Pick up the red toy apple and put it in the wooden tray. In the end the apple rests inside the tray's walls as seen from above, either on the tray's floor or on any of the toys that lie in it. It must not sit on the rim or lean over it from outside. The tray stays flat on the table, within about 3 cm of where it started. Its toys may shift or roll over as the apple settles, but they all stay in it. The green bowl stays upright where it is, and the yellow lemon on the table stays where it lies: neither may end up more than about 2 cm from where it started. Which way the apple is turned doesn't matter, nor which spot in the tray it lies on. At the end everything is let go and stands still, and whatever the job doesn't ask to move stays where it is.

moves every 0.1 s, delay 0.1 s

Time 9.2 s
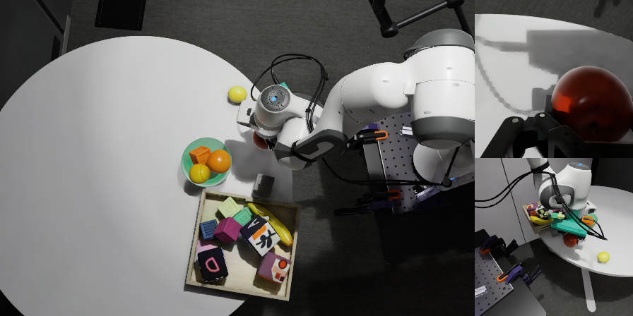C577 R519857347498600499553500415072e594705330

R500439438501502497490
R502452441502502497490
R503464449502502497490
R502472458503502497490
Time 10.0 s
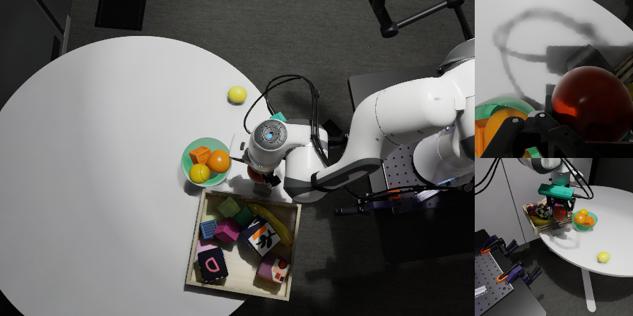C577 R515836318498600498554499416072e607696322

R497482468502502498490
R497482466502502498490
R496483465503502497490
R495483461503503497490
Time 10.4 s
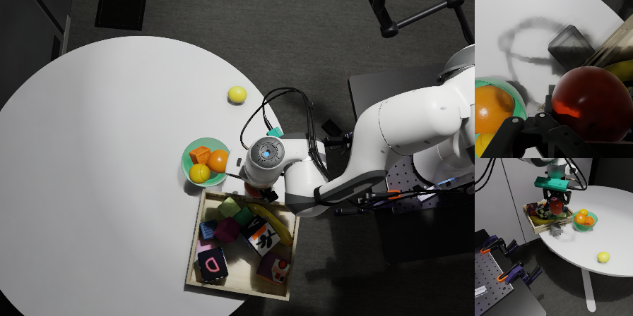C577 R513833306498600497554499416072e607696319

R496486469503503498490
R494488467503503498490
R494491467504502498490
R492491462504502498490
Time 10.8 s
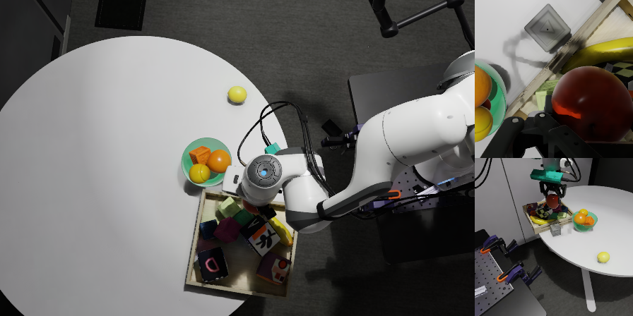C577 R511829295498600496553498415072e608696317

R492494469504502498490
R491497467504503498490
R490499466504503498490
R489499461505503498490
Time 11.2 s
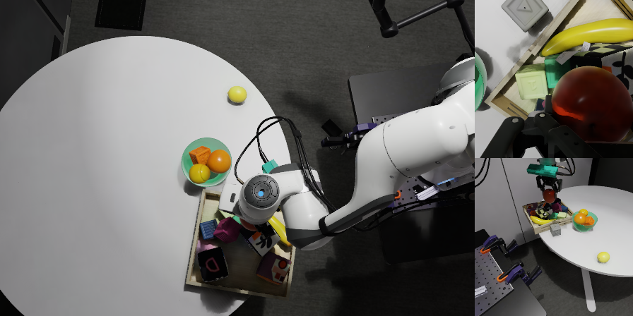C577 R510827283498600496554498416072e607697314

R491500469505502498490
R490502467505502498490
R489504465505503498490
R488505463505503498490
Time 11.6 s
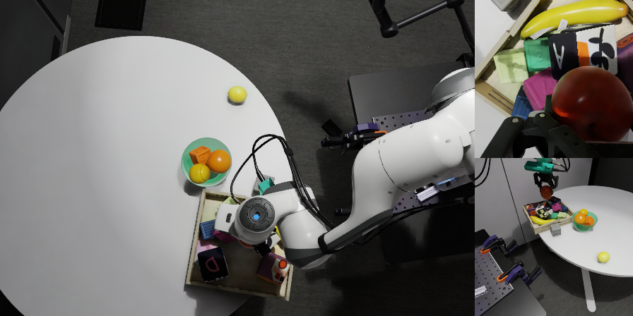C577 R508826272499600496554497416072e604700310

R489505469505503498490
R490508473505502499490
R491510479505503499490
R492511483505503499490
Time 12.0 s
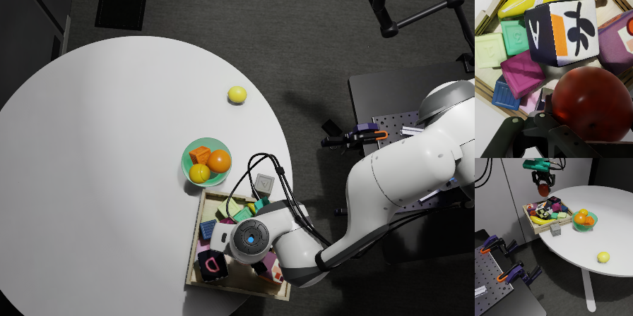C577 R505828261499600496554497416072e601704306

R493510485505503499490
R494508488505502499490
R495506491505502499490
R496505492505502499490
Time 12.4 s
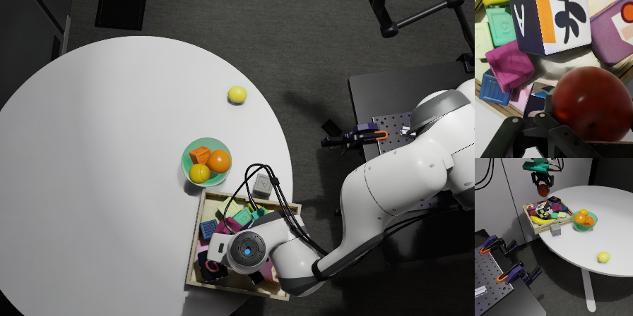C577 R504831256499600496554497416072e598707303

R496504494505503499490
R497504494505503499490
R497504494505503499490
R498503496505502499490
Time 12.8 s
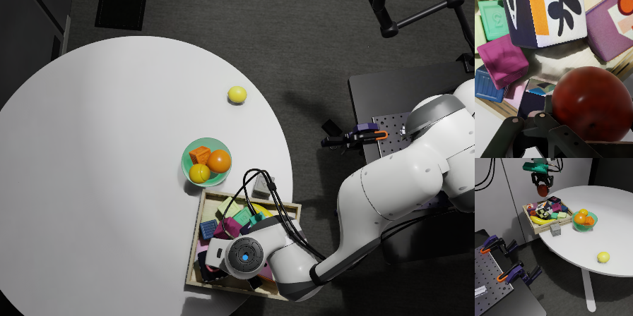C577 R503832253499600496553497415072e597709302

R498502498505502499490
R499501500505502499490
R499500502505502499490
R500499503505502499490
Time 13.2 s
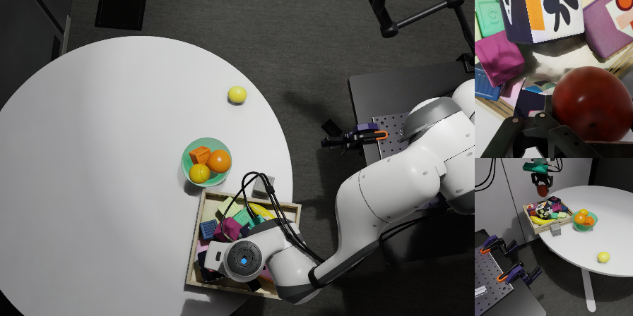C577 R503833252500600496554497416072e596710301

R500499503505502499490
R500499502504502500490
R499500501503502500490
hold
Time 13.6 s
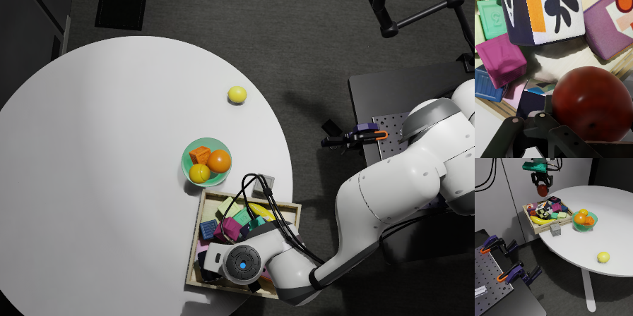C577 R503833252500600499553499415072e596710300

R499501502
R499501502
hold
hold
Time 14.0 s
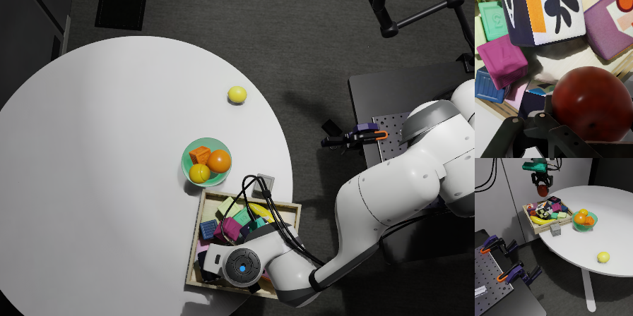C577 R503833252500600500552500414072e596710300

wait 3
R501514498
R500529497
R500537497
R498546496
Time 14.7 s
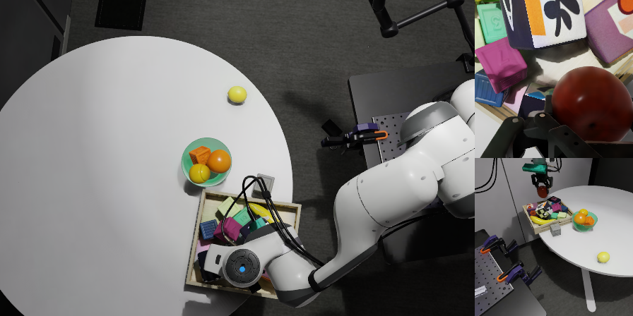C577 R503836252501600501552500414072e595712299

R496549496
R495545495
R495540495
R495533494
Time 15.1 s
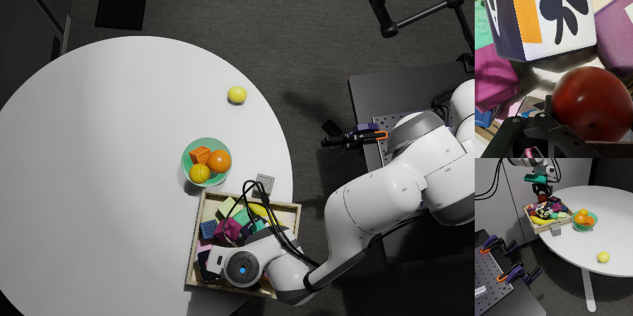C577 R504850253502600502552501415072e591718296

R495527494498500502490
R495517494497501502490
R496514494497501502490
R496512494497501501490
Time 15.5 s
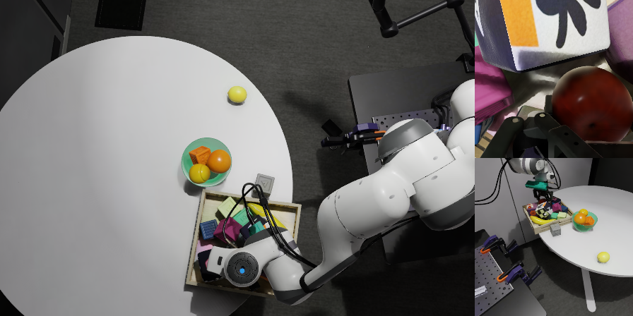C577 R503858253501600503552502415072e588722295

R497512494
R497512494
R497510494497501501490
R497510494497501501490
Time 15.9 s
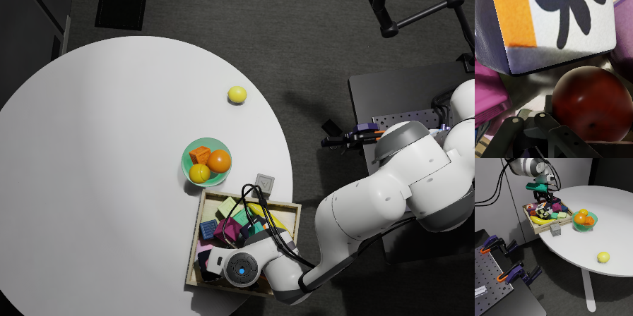C577 R503861253501600503552502415072e587724294

R497510494497501501490
R498511494497501501490
R498509494497501501490
R498506494497501501490
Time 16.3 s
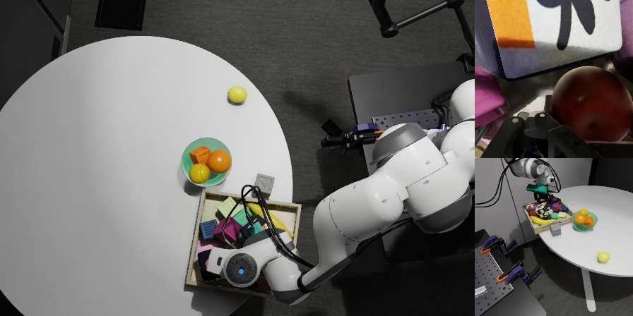C577 R503863253501600503552502415072e587726294

R498504494497501501490
R498502494497501502490
R498501494497501502490
R498502495497501501490
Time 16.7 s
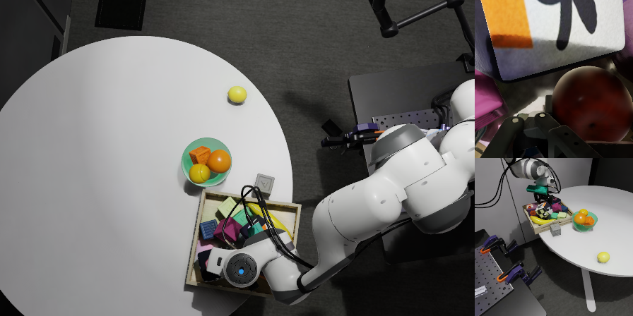C577 R503864252501600503552502415072e586727293

R500502496
R500502498
hold
hold
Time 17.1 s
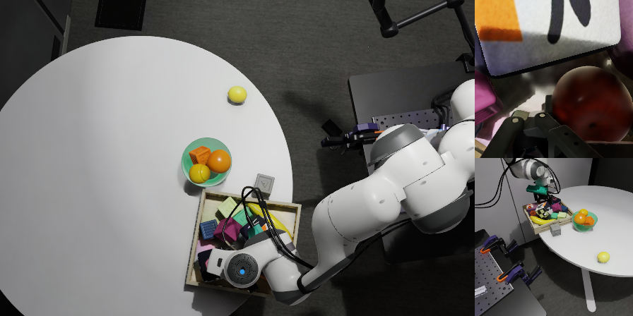C577 R502864251500600501552501415072e586727294

hold
hold
hold
hold
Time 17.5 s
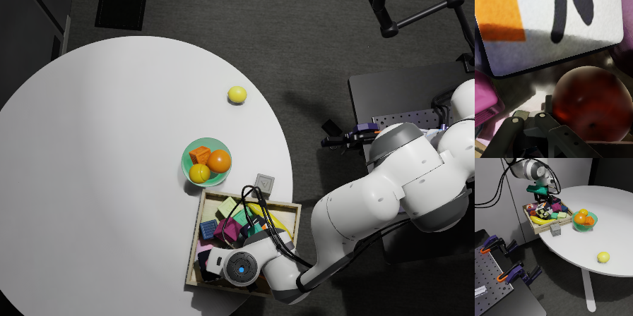C577 R502864251500600500551500414072e586727294

hold
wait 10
R502500500500499500514
R502500500500500500510
R501500500500500500511
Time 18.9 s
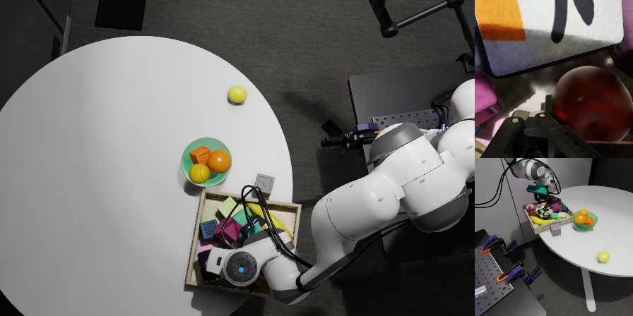C577 R502864251500600500552500414074e586727294

R501500500500500500506
R498498501
R497497501
R497497501
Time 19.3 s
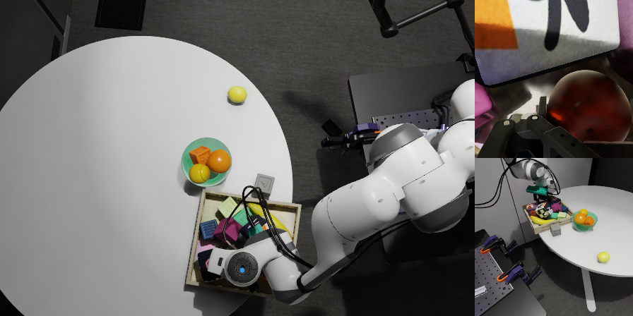C577 R503865251501600500552500414082e586727294

R498497501
R498497501
R498497502
R498498502
R499492501
R499486501
R500474500
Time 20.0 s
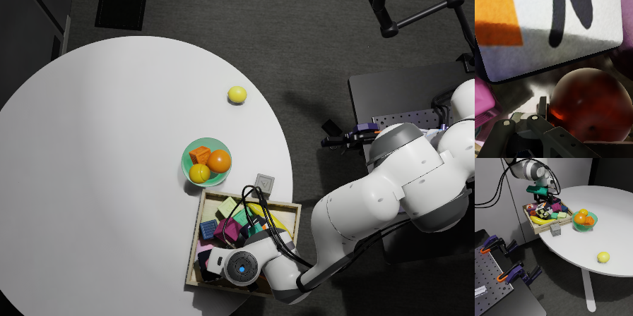C577 R503864251500600500552500414082e586727294

R501465501
R504451503
R507440504
R509431506
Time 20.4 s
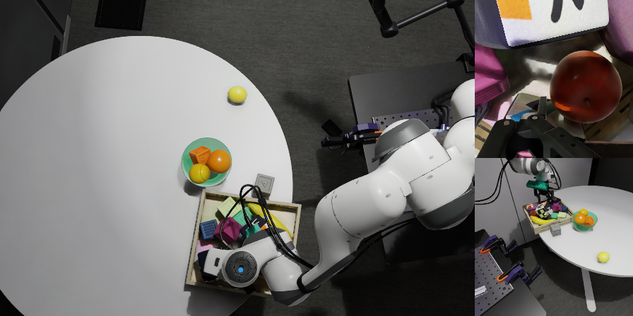C577 R500855250498600499552500414082e588722296

R511427507
R512447508
R513470509
R512491509503500498500
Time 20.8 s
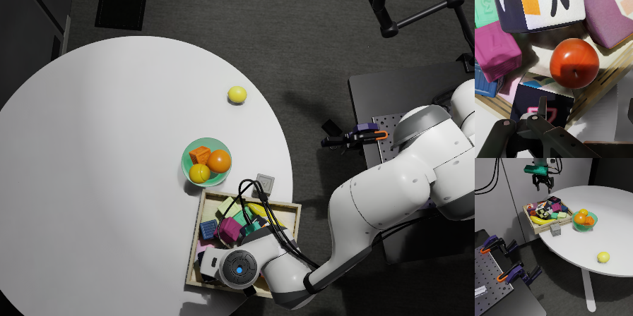C577 R500835249499600498552499414082e593714299

R511503509503500498500
R509506508503500498500
R506503507
R504501505
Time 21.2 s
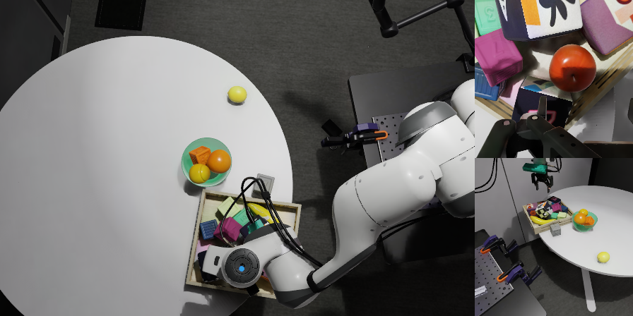C577 R502835250500600498551499414082e595712299

R502499504
R501498502
R500498501
R500497500
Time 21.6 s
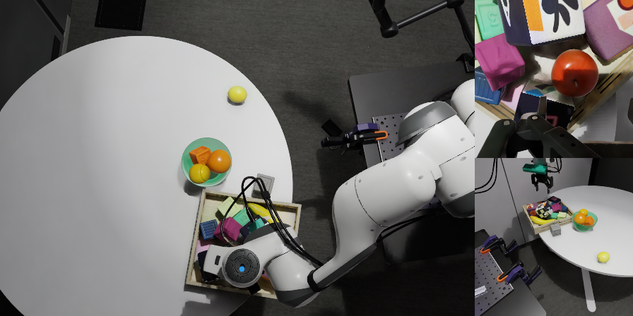C577 R503835251501600500552500415082e595712300

R500498500
R500498499
hold
hold
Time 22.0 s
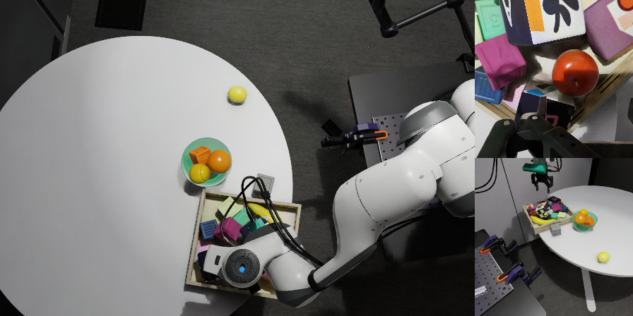C577 R503835251500600500552500415082e595711300

hold
hold
hold
hold
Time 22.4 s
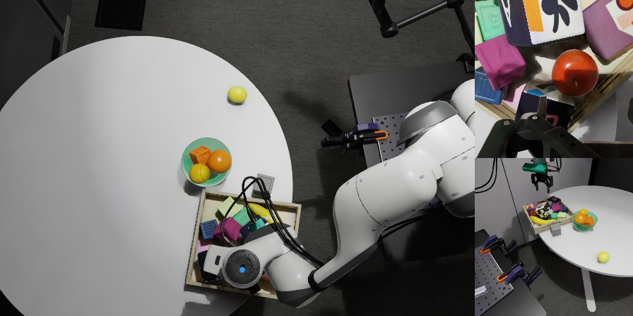C577 R503834251500600500551500414082e595711300

hold
hold
hold
hold
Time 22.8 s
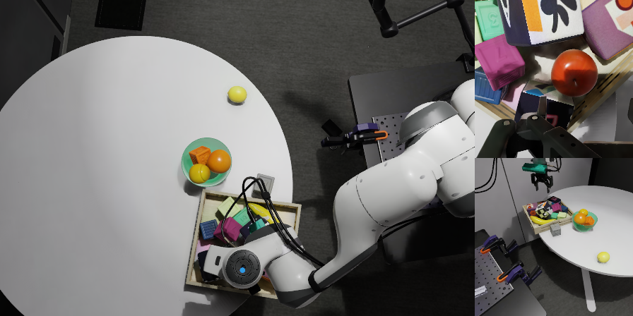C577 R503834251500600500551500414082e595711300

hold
hold
hold
hold
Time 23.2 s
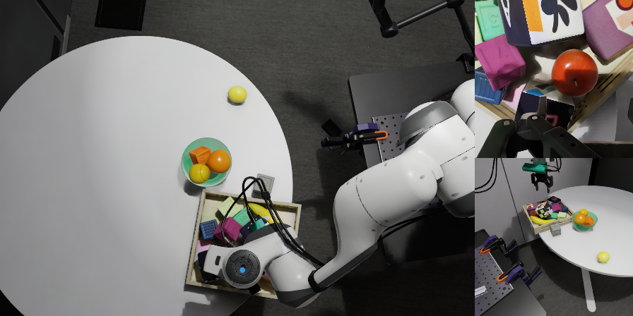C577 R503834251500600500551500414082e595711300

hold
hold
hold
hold
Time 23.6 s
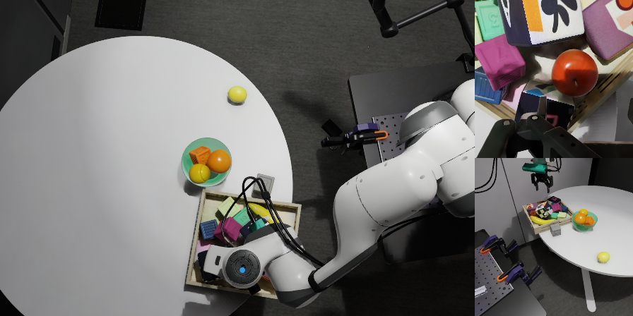C577 R503834251500600500551500414082e595711300

done
